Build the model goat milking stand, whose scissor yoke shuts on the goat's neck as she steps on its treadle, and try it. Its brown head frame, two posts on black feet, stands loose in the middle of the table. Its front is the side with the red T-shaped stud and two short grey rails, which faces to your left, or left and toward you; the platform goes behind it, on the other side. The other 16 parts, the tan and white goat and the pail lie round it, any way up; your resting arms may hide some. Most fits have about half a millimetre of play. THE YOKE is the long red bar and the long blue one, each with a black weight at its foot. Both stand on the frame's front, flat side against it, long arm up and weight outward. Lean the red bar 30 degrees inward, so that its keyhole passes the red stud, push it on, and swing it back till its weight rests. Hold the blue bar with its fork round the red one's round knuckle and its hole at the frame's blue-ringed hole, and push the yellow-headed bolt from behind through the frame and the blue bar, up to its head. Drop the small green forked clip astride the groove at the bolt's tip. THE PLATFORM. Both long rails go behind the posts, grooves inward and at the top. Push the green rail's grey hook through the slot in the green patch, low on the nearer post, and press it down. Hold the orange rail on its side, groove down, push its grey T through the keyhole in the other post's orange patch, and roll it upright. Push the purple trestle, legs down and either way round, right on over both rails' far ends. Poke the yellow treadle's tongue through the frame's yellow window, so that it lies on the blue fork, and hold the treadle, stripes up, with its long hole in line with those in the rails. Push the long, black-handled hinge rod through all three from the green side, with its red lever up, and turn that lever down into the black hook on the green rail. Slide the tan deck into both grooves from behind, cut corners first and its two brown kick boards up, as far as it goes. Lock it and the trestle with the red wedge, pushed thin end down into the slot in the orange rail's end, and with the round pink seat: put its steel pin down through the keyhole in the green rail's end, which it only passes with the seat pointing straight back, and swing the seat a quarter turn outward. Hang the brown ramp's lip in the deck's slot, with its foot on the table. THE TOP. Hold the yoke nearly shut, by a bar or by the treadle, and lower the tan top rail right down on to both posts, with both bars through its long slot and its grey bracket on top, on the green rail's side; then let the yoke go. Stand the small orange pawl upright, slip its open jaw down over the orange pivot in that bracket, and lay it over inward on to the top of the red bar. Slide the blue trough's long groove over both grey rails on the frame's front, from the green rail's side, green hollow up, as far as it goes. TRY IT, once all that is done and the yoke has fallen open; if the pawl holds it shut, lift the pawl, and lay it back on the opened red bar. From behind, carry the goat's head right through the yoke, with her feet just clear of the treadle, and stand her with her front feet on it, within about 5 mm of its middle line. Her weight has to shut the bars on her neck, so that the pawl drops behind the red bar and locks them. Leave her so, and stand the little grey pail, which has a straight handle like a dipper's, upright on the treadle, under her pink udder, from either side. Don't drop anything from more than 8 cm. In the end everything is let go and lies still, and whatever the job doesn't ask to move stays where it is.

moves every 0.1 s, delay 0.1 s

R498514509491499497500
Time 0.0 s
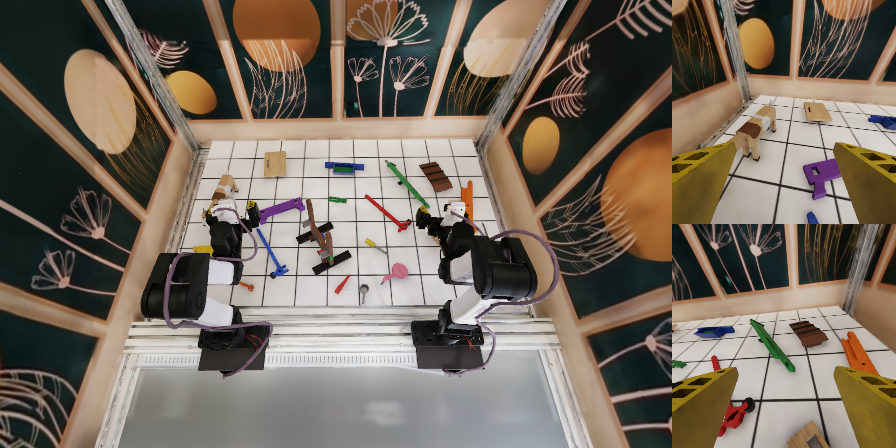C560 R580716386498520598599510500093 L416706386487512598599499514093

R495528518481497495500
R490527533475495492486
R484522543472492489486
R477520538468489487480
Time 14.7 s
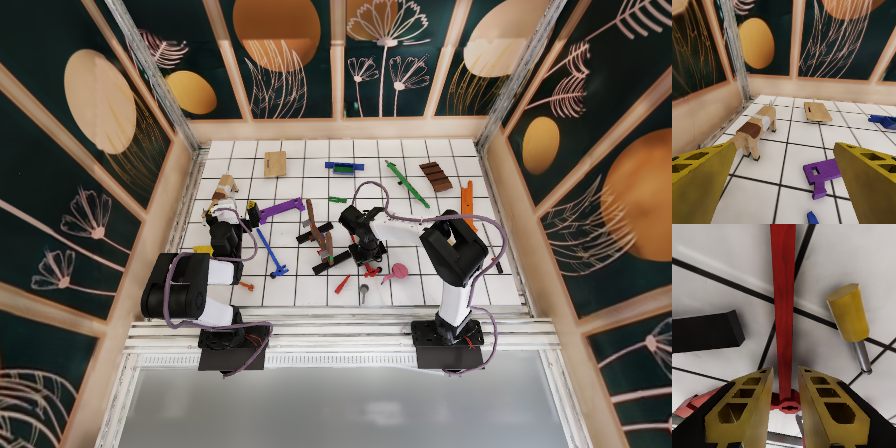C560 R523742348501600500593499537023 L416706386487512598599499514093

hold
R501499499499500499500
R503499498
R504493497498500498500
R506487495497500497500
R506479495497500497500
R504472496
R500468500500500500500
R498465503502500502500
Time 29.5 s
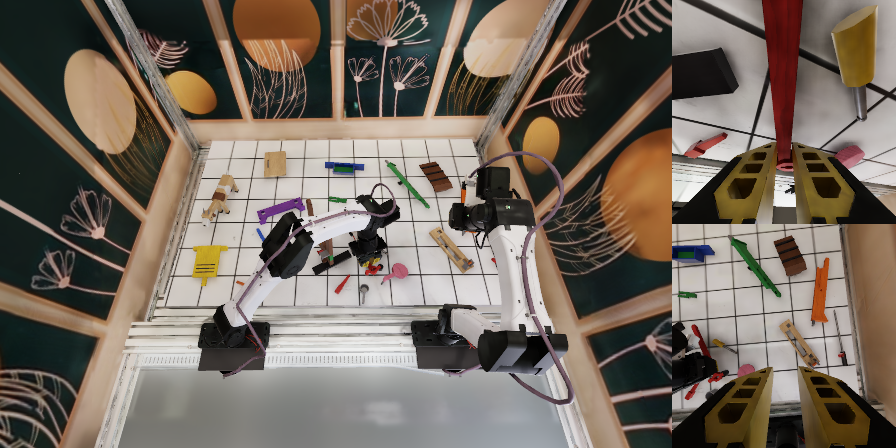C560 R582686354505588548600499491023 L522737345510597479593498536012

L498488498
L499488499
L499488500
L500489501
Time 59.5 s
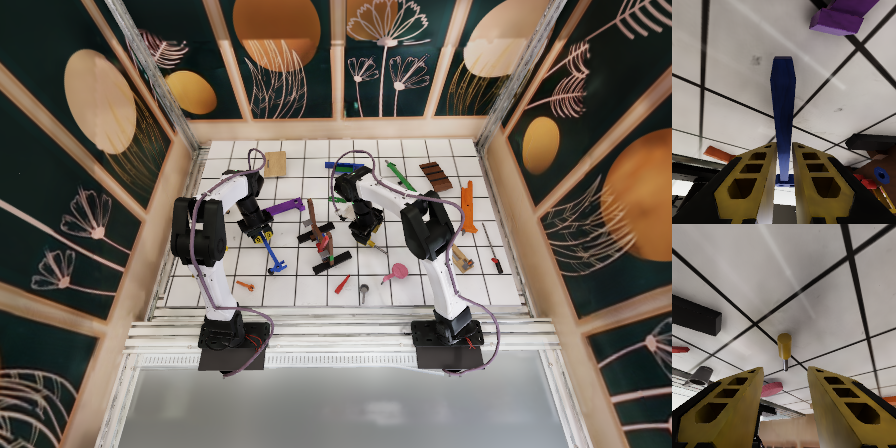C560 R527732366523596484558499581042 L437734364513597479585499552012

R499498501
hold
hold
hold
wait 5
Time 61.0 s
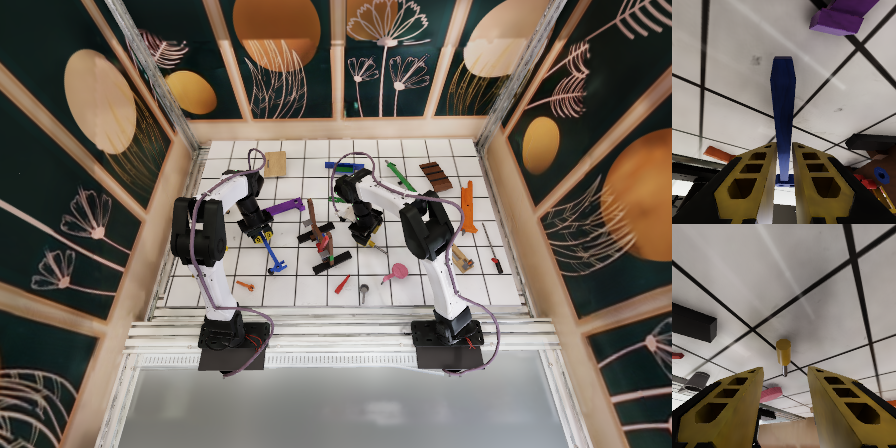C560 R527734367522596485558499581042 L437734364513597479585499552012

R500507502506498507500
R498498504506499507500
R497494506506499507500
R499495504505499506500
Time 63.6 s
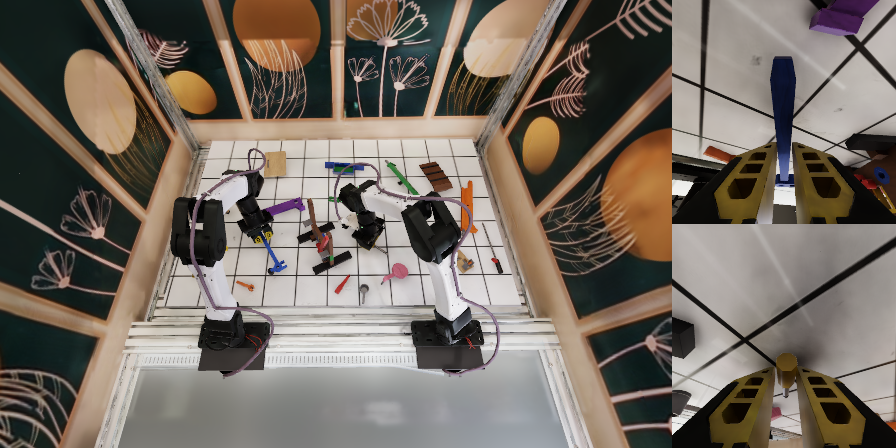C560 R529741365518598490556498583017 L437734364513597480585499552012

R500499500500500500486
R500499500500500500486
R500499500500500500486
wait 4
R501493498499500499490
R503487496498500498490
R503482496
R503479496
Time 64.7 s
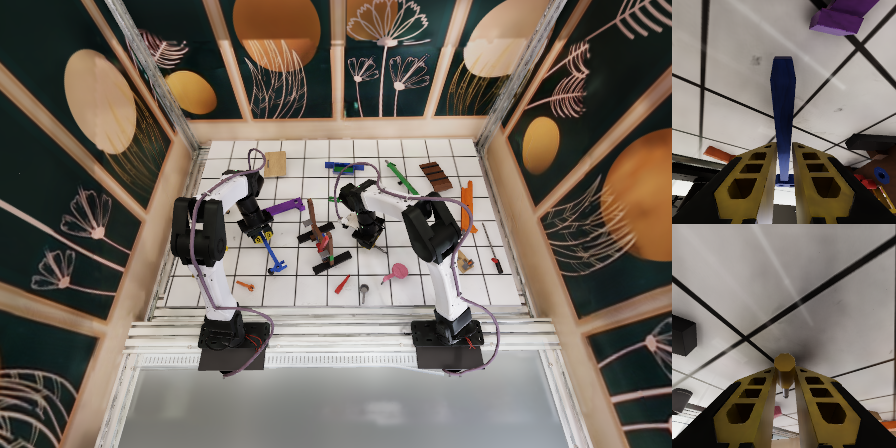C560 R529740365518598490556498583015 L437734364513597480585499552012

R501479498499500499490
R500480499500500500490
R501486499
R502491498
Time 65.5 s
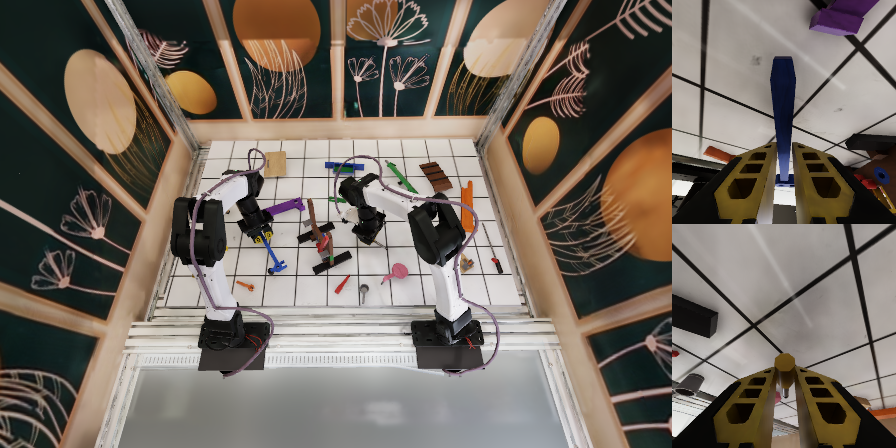C560 R528734366517598491556498583015 L437734364513597480585499552012

R502498498
R502499498
hold
R501502499
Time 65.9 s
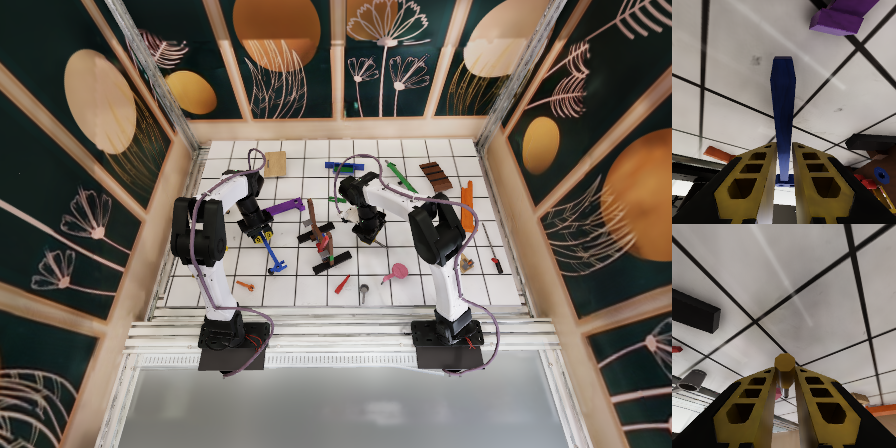C560 R528733365518598490556498583015 L437734364513597480585499552012

R500502500
R500502500
R500502500
R500502500
R500502500
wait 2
R499488500500507500490 L503485499500502497490
R498475499501513500490 L507471498500504494490
R488465509508526506490 L517450511511511487490
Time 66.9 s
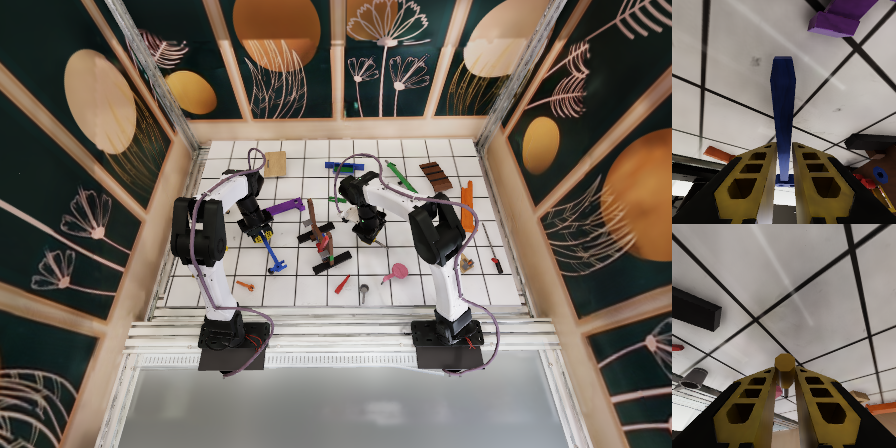C560 R528731365518598490558498582015 L437733365514597480586498552012

R481461516514536512490 L527434521522517480490
R477466521516542518490 L534427527533522475490
R473469526519545522490 L537425531540525473490
R470478532519546526490 L537433530543528474490
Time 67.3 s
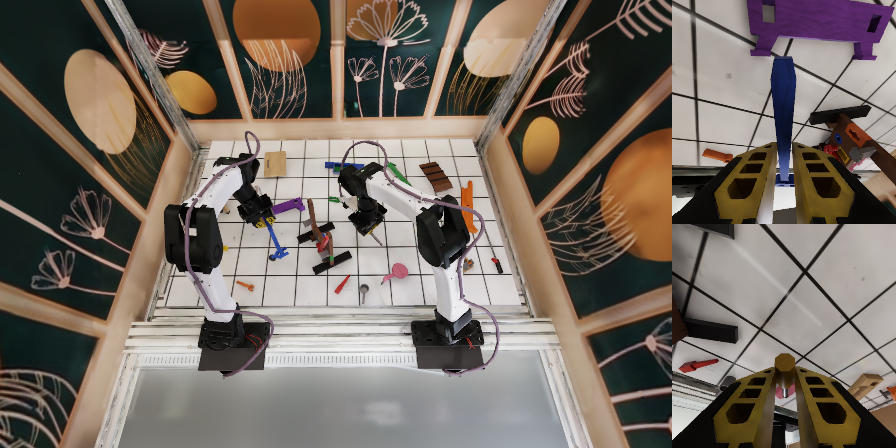C560 R524722368509600497580495560016 L444718373527596497589476538012

R470487535517546528490 L535441532546529476490
R473494534513545529490 L532448528548529478490
R473496536512545531490 L529454521548529480490
R474496536511544533490 L525460514549530482490
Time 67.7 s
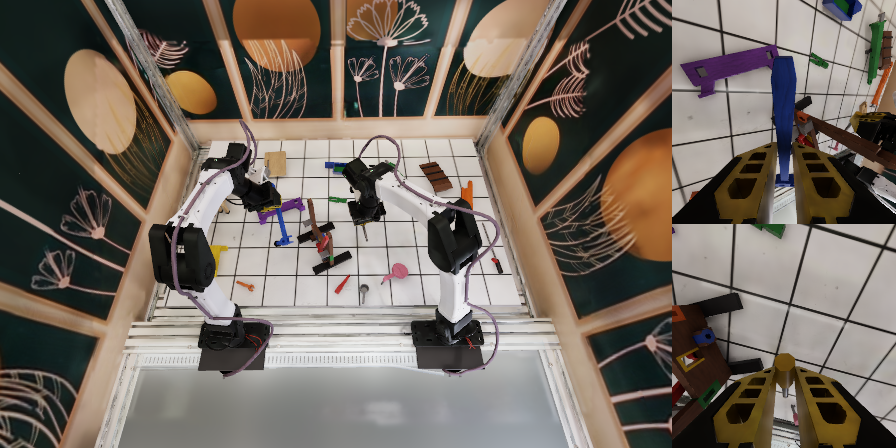C560 R520720372493599508596504526016 L453705380547586518587451506011

R475495537511543535490 L521462512551529483490
R477495537510542536490 L516468506554529485490
R478495538509541538490 L515470502556528487490
R480496536509540539490 L514475495558527489490
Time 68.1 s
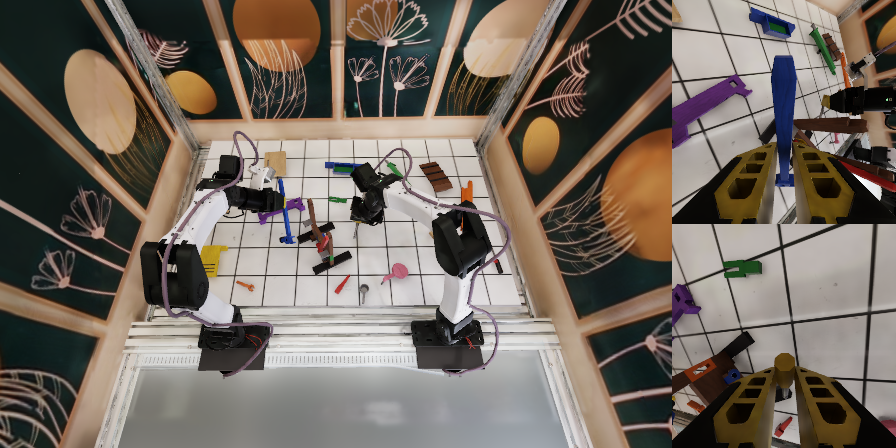C560 R516726378476595520594528480016 L459701380568566533573443462011

R482495534508538541490 L514477491559526491490
R483492530509537542490 L515482486559524494490
R483489527509537543490 L516485483559522495490
R477485517509533542490 L522484486553517496490
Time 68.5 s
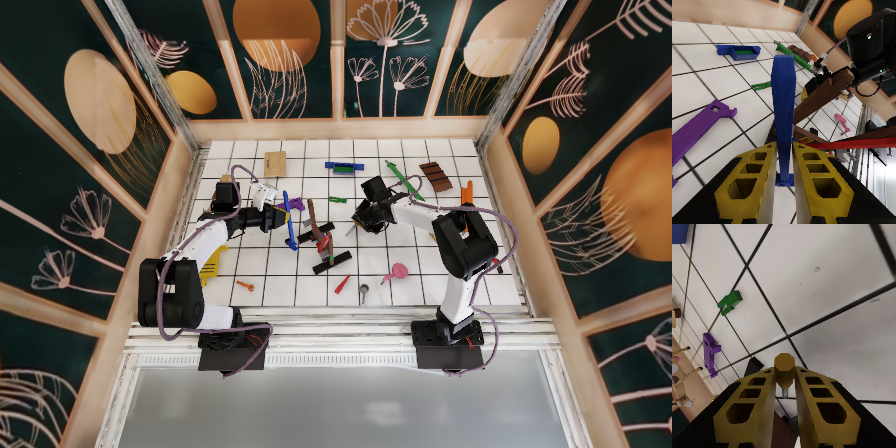C560 R515735380462587531569549446016 L463706373580545539558459429011

R470481509509530540490 L527481490548513496490
R466480500509517529490 L531477496536511496490
R463480493509506518490 L530480497524509496490
R471476500511501512490 L518481503517505497490
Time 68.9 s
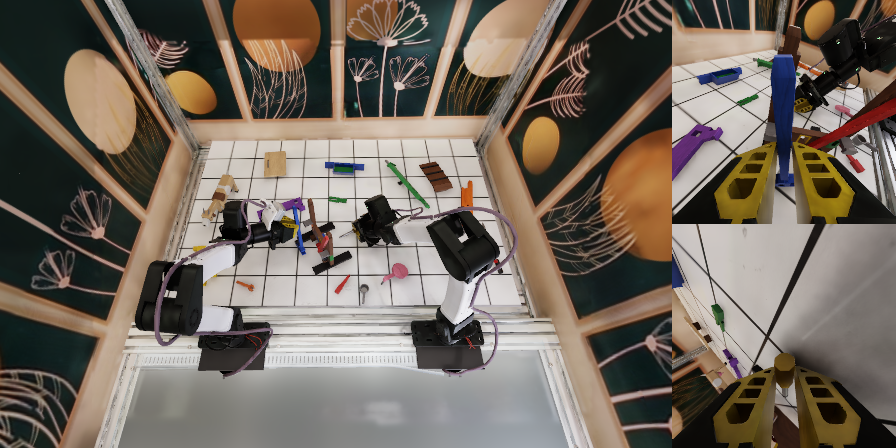C560 R511741376452578541539560430016 L470709368586532540547480414012

R482479505510501508490 L511483502513503497490
R491480510510503507490 L505484502511502497490
R493481511510503506490 L503484501510501497490
R493481510510502506490 L503485501510502497490
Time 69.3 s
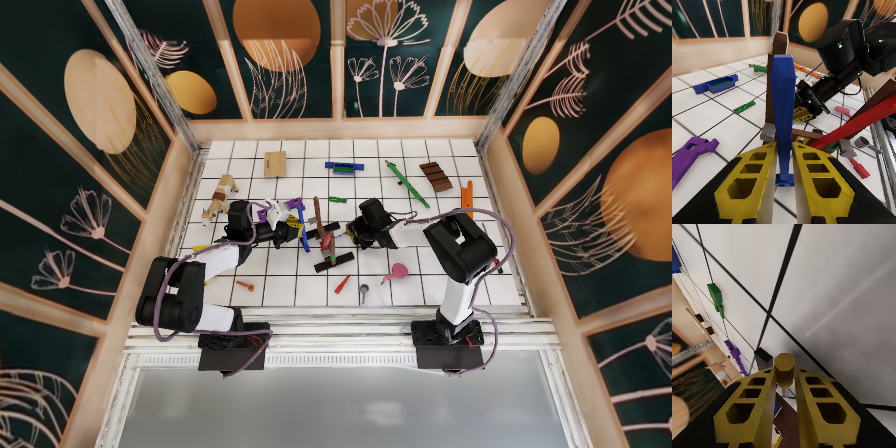C560 R507740374450576541537562431016 L473708368587531539545483413012

R493481510510501506490 L503485501510502497490
R492482509509501506490 L503485501510502497490
R491483509508500506490 L503485501509502497490
R493487507506500504490 L503485501508502498490
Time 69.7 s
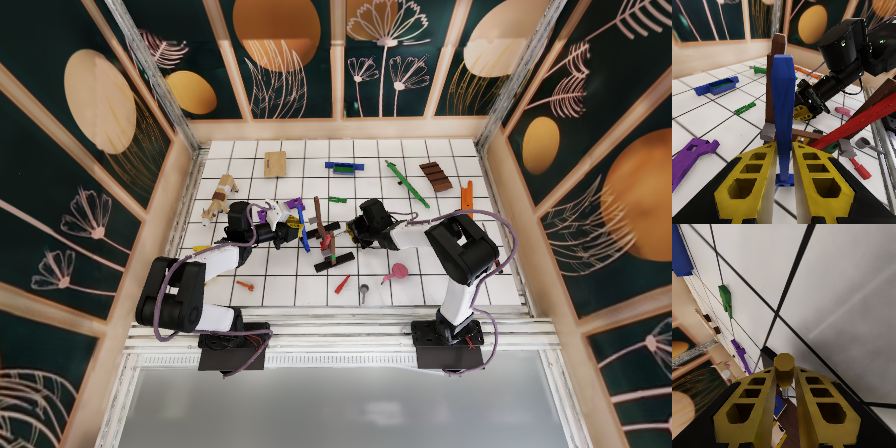C560 R506738375449573545535565433016 L473708368587529540546485412012

R495492505504500503490 L503487501507502498490
R498496503503500502490 L501492501504501499490
R499498501 L499496501
hold
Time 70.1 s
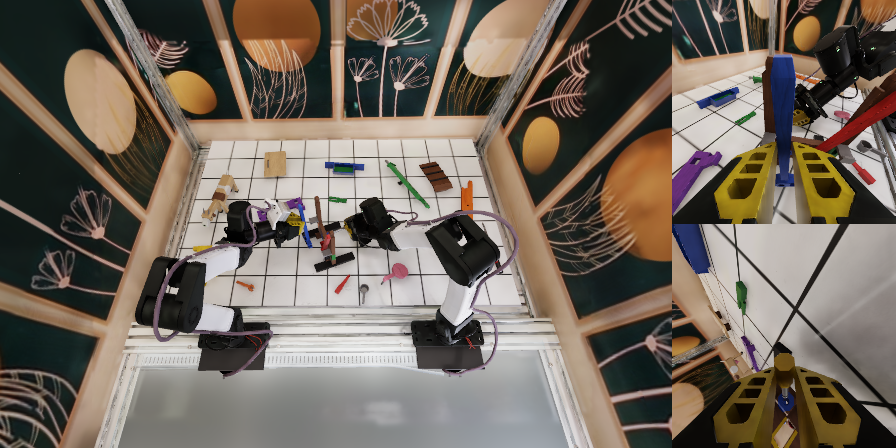C560 R505735377446569548533570436016 L474705368588524540543490410012

hold
hold
L498502500
L499502500
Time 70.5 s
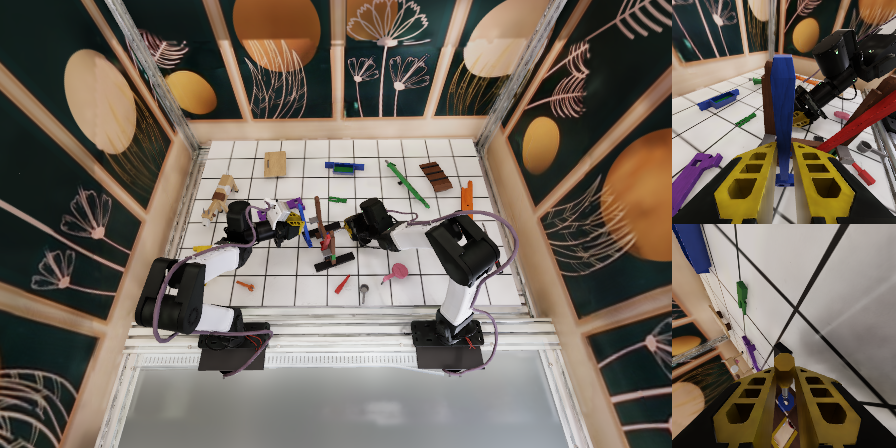C560 R505735377446569548532570436016 L474704368589523540543491410011

L499502500
L499503500
L499503500
hold
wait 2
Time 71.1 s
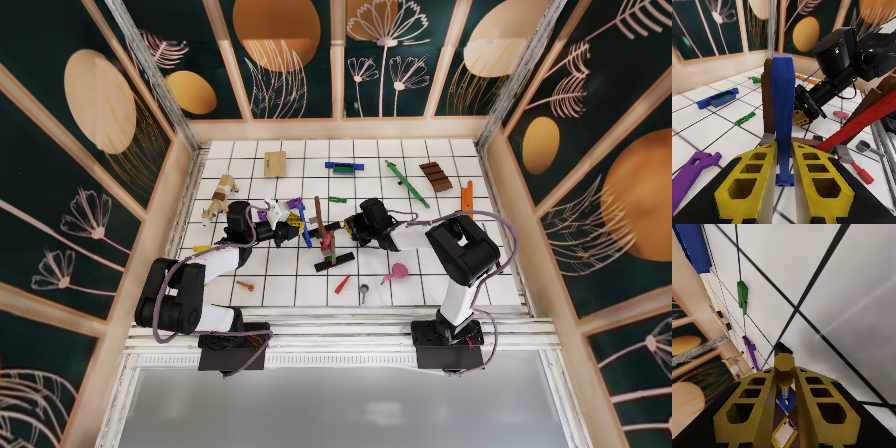C560 R505735377446569548532570436016 L474704368589524540543490410011

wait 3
L503499502500501500490
L505499503501503500490
L507499505501504500490
L509499506501505500490
L510501506501506500490
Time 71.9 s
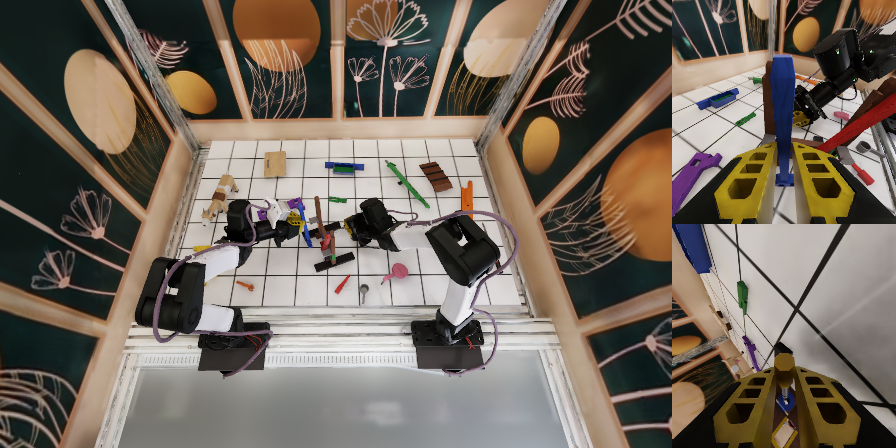C560 R505735377446569548532570436016 L474704369589524539543490410011

L511502504501506501490
L512502504501507501490
L512501504501507501490
L511502505500507500490
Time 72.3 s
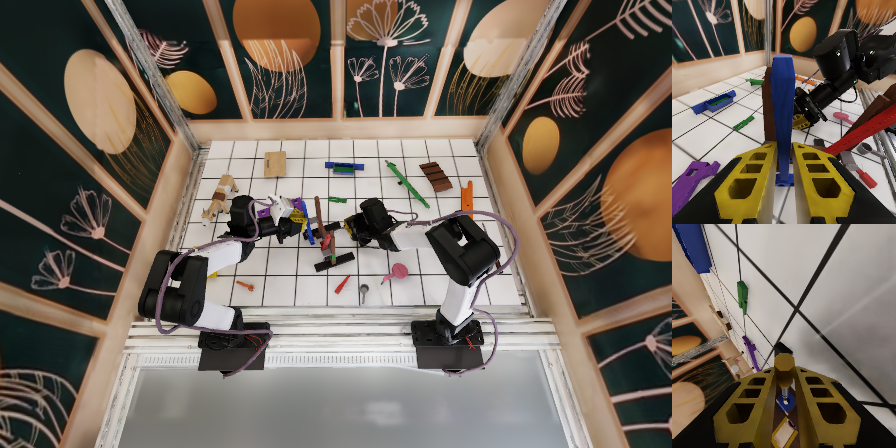C560 R505735377446569548532570436016 L477703371590524536539490409011

L511503505500506500490
L510504504500505500490
L509503503500503500490
L508502502
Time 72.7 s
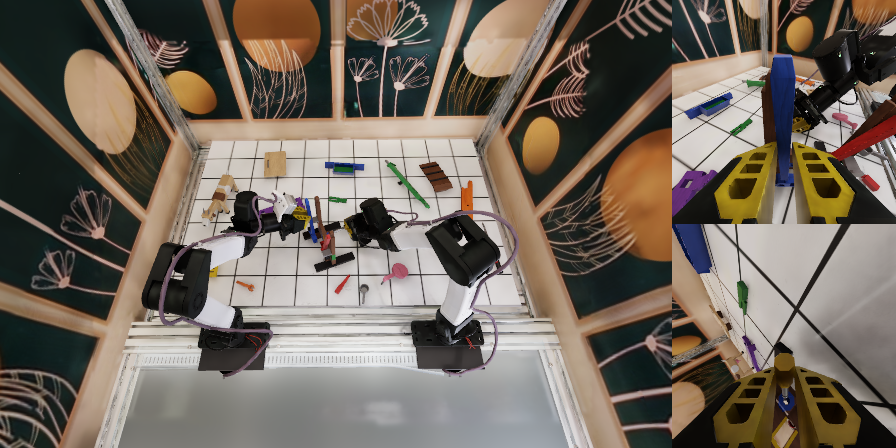C560 R505735377446569548532570436016 L479703372591524533537490407011

L508502503
L508502504
L508502504501502500490
L506501505
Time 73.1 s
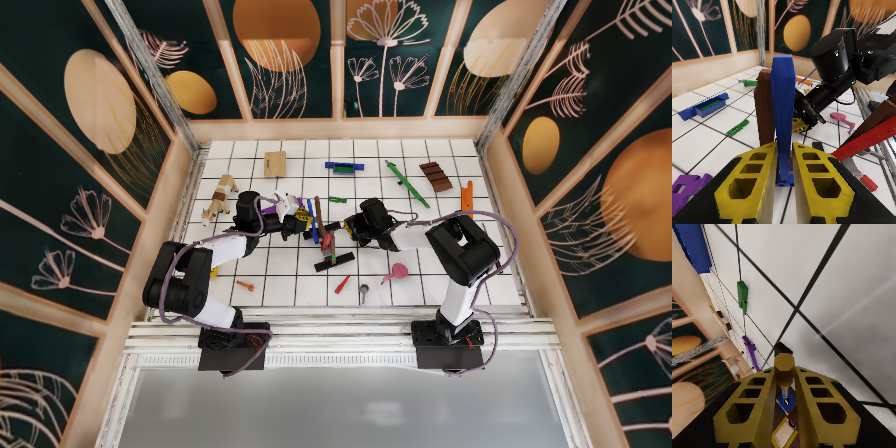C560 R505735377446569548532570436016 L481704371592524532535490407011

L505500506
L504500505
L504501505
L503502504
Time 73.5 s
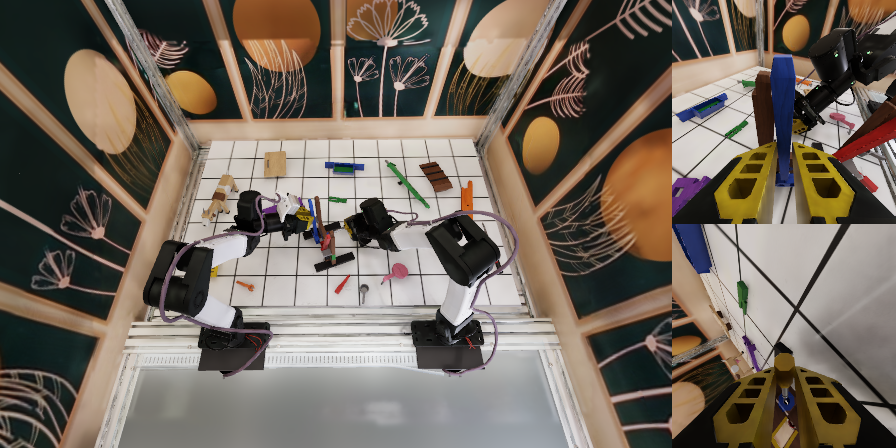C560 R505735377446569548532570436016 L481703372592524531534490407011

L503502505
L503501504
L502498503
L501497502
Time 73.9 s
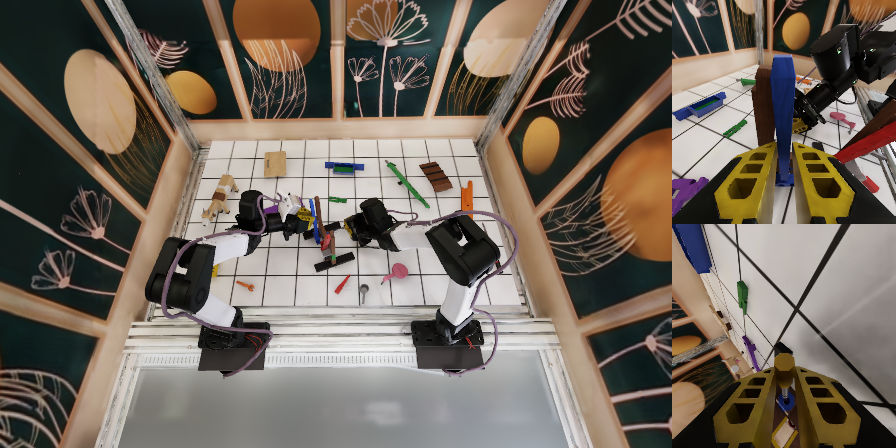C560 R505735377446569548532570436016 L482705372592525530534489407011

L500498502
hold
hold
hold
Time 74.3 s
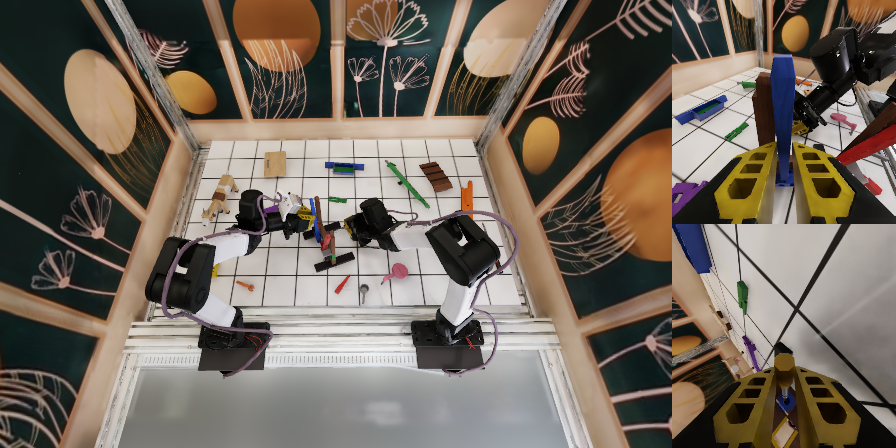C560 R505735377446569548532570436016 L482704373592524531534491406011

hold
L502502500498500500490
L505502500497501500490
L505502500492501498490
L504503500488501496490
L501505500486500496490
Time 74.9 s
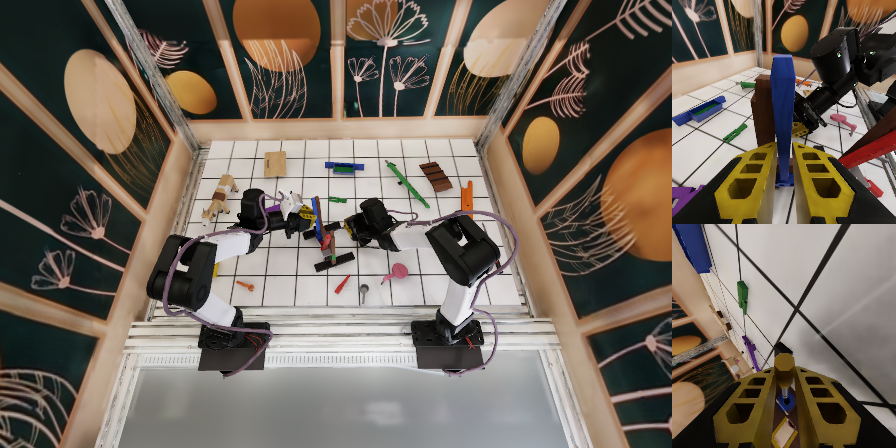C560 R505735377446569548532570436016 L483704373592524530533489406011

L500507500487501496490
L499504498490501497490
L499502497492502497490
L500501496494502498490
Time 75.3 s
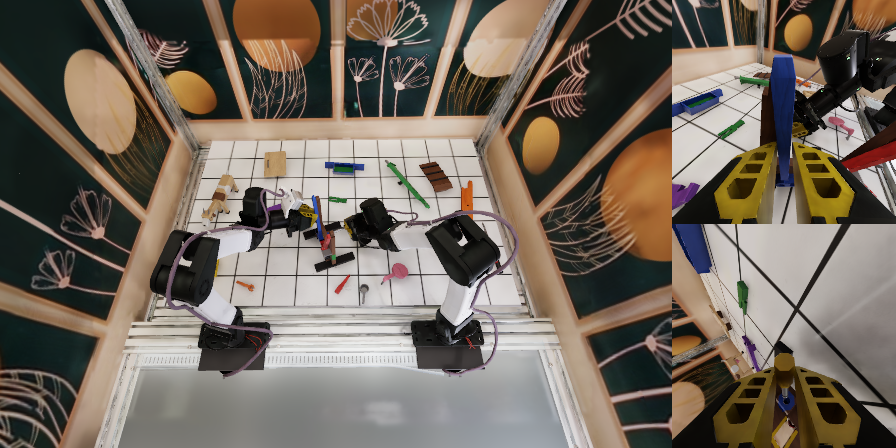C560 R505735377446569548532570436016 L484705375593524529534481408012

L500501495495502498490
L500501495495502498490
L500501495495502498490
L500501495496502498490
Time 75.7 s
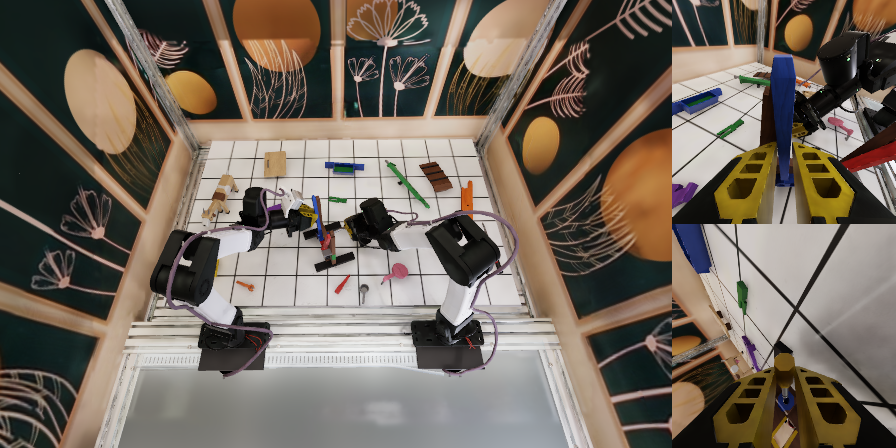C560 R505735377446569548532570436016 L484705375593524529534480408012

L500501496497502499490
L500502497
L499502499
L498502501
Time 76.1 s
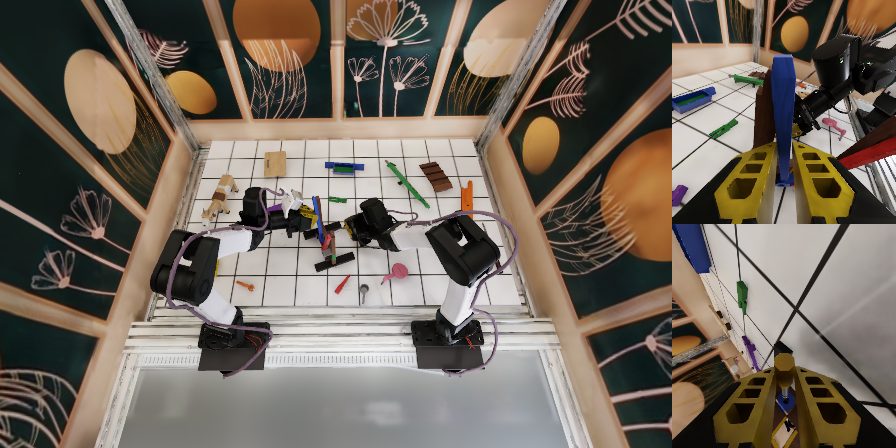C560 R505735377446569548532570436016 L485705373594523526531477408012

L498502501
L499502501
hold
hold
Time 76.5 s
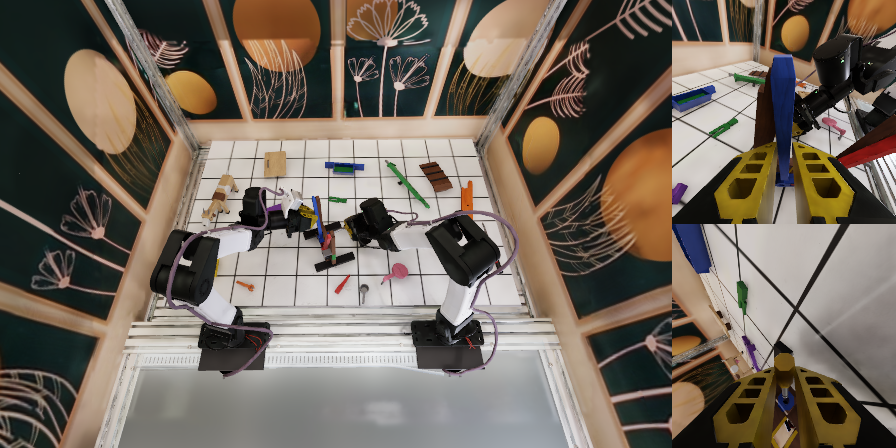C560 R505735377446569548532570436016 L484705373594524526531476408011

L499501501
L497501502
L498502502
L499502502
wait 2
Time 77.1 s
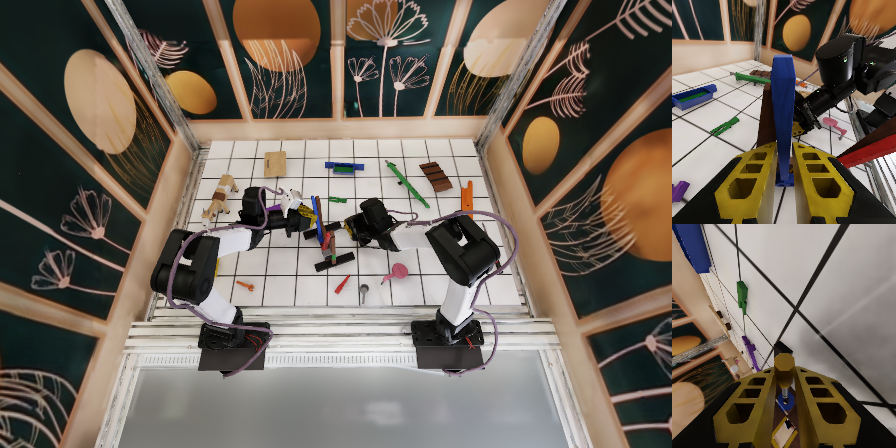C560 R505735377446569548532570436016 L484706374594524526532475409011

hold
hold
R501500500499502500490
R502500500499503500490
R502500499499504500490
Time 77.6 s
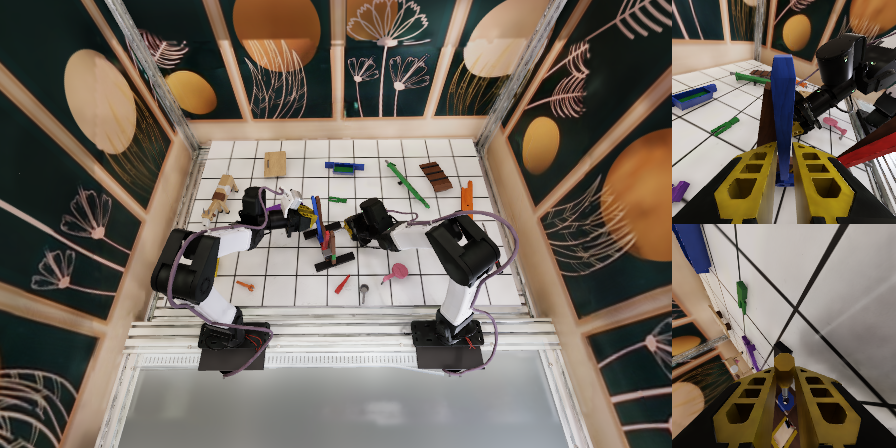C560 R505735377446569548533570436016 L484706374594524526532475409011

R502499499499505501490
R503499498499506501490
R504501498498506501490
R505502497498506500490
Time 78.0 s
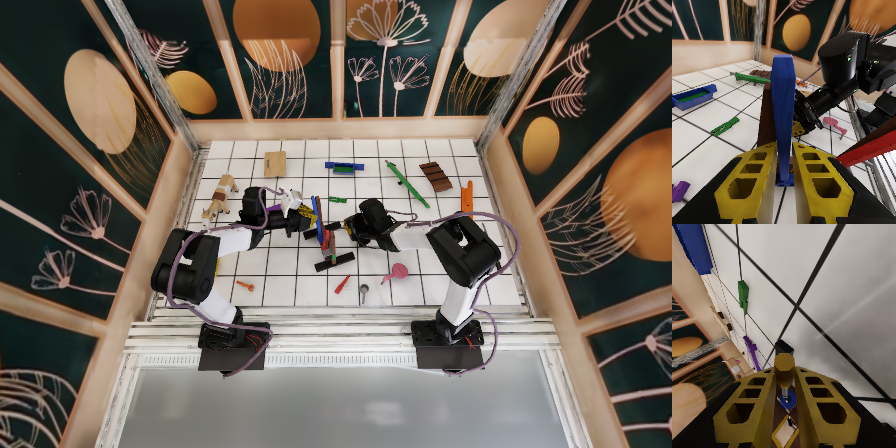C560 R504735377447569549531570436016 L484706374594524526532475408011

R505503496498506500490
R505504494498505500490
R505504494498504500490
R504504495498503500490
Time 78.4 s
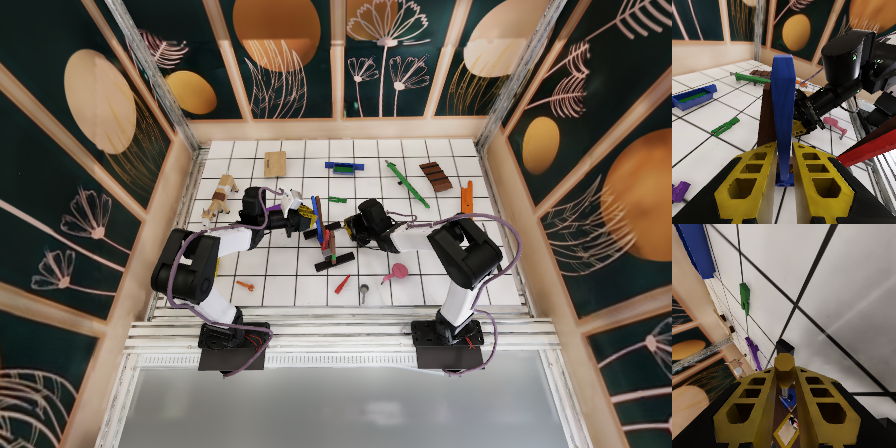C560 R505734376448569551529570434016 L484706374594524526532476408011

R504504496498503500490
R504505496498503500490
R504505497
R504505497
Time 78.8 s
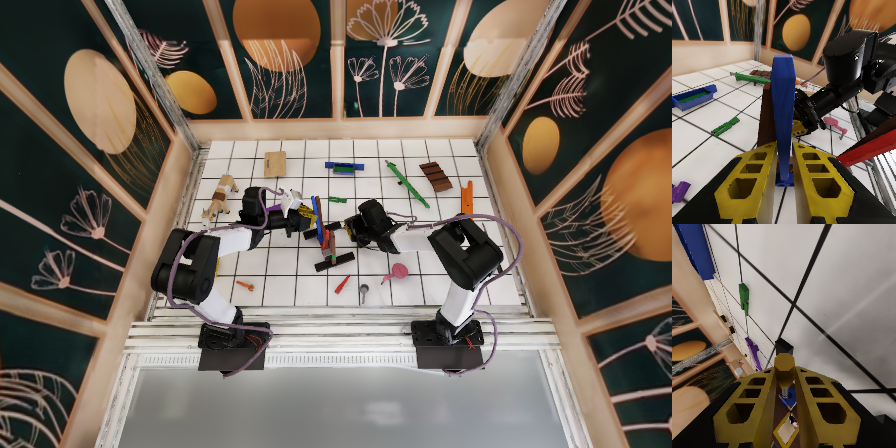C560 R505734376449569551528569434016 L484706374594524526532476408011

R503503498
R502502500
hold
hold
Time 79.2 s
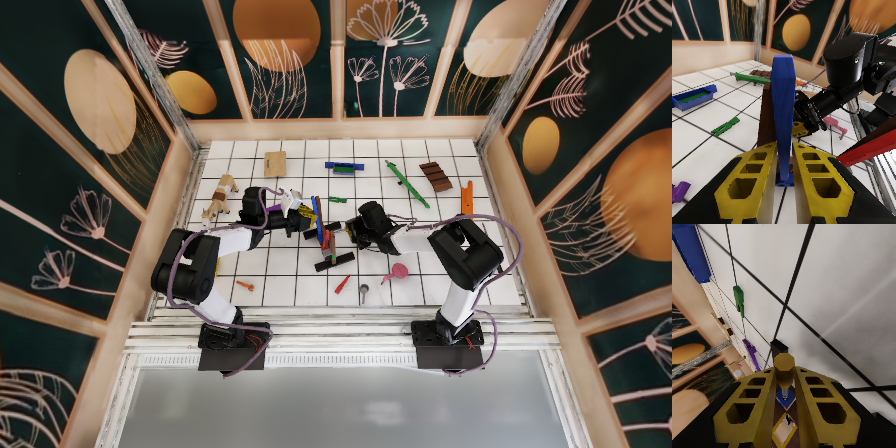C560 R505735375450570551527568432016 L484706374594524526532476408011

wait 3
R497499500
R495499499501501500490
R492499497
R490499497501500501490
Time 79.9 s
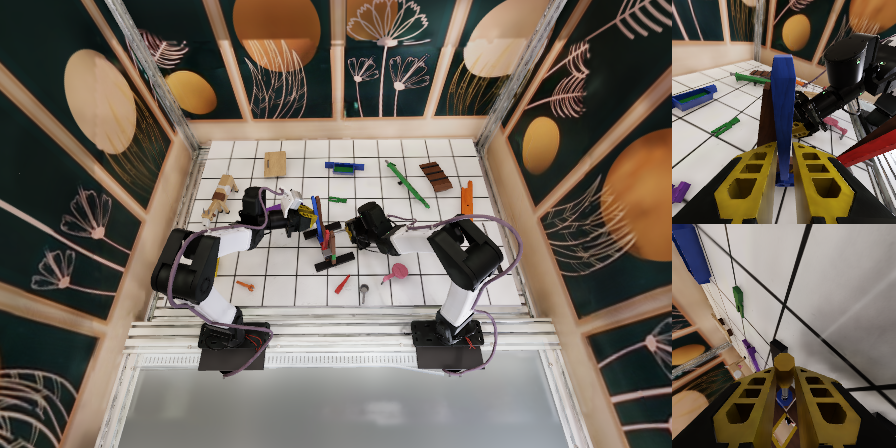C560 R505735375450570551527568432016 L484706374594524526532476408011

R493499499
R493499499
R494499499
R494499499
